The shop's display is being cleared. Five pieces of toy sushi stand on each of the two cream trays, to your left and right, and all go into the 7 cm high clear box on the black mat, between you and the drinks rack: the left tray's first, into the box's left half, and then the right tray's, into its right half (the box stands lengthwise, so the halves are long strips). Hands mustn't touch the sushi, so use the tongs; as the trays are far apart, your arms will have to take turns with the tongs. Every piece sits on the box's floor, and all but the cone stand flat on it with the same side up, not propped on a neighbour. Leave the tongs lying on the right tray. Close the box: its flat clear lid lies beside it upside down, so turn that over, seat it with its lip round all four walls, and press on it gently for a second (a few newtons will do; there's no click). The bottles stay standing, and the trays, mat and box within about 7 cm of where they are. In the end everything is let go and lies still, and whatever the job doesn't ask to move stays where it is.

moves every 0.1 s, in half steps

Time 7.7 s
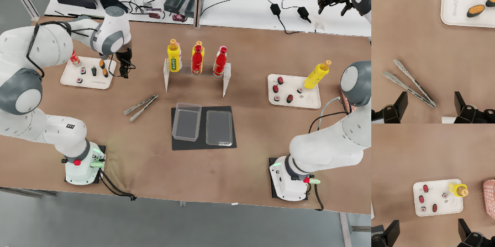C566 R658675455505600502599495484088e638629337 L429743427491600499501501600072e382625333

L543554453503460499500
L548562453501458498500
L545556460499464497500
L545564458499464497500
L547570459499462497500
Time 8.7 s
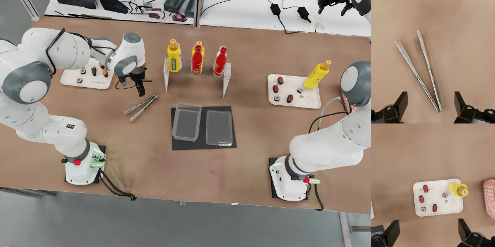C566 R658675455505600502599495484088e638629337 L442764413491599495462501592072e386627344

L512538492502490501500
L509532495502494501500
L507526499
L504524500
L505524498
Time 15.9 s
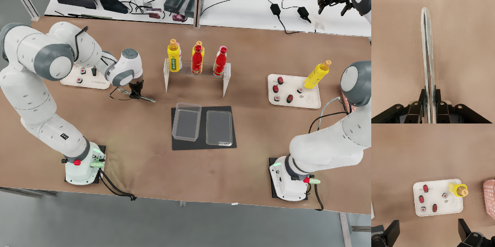C566 R658675455505600502599495484088e638629337 L434790421493600499538503592017e393634365

L483484545505558498490
L485486546505558498490
L487488547506558496490
L487490547506558496490
L492508540506548496490
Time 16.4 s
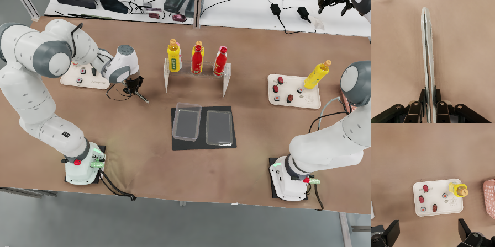C566 R658675455505600502599495484088e638629337 L430789428494600501568503573017e391634366

L496524535505538498490
L503536525505524498490
L509544519505514498490
L512532518505508498490
L509518519505506498490
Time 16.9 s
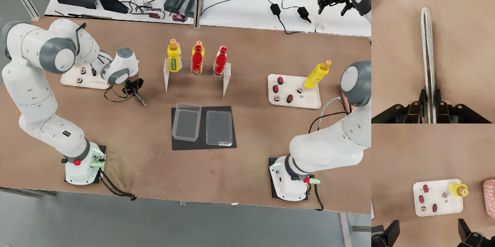C566 R658675455505600502599495484088e638629337 L429795429494600502577503564017e392636371

L509504519505502498490
L508500516505502498490
L506500516505502498540
L507500514505502498540
L505500513505500498540e508502501
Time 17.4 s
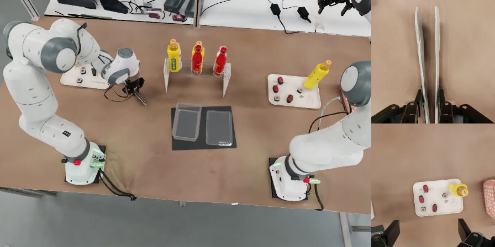C566 R658675455505600502599495484088e638629337 L429795430495600503578502563026e392637372

L505500509503498499535
L502500505503498499523
L504498500500500500511
L506500496
L504500495
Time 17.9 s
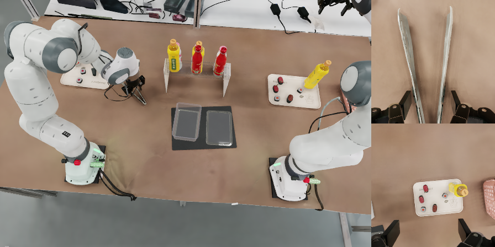C566 R658675455505600502599495484088e638629337 L430795432495600505578501563062e393637372

hold
hold
hold
hold
hold
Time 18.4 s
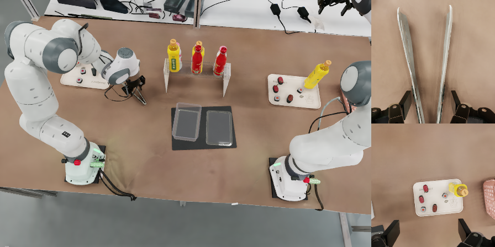C566 R658675455505600502599495484088e638629337 L430795432495600505578501563062e393637372

L499478497
L499458497502500501500
L500438496511500509500
L499422491522502520500
L498422488532502528500
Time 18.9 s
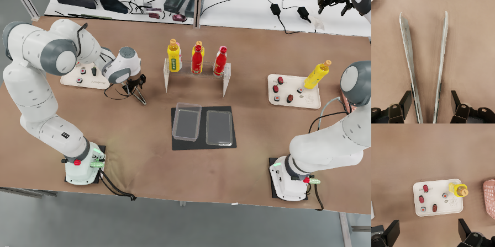C566 R658675455505600502599495484088e638629337 L431791433491599510577501564062e394636369

L498430484537502531500
L497444481539502531500
L490454483539502531500
L488460486539502531500
L488460493541502532500
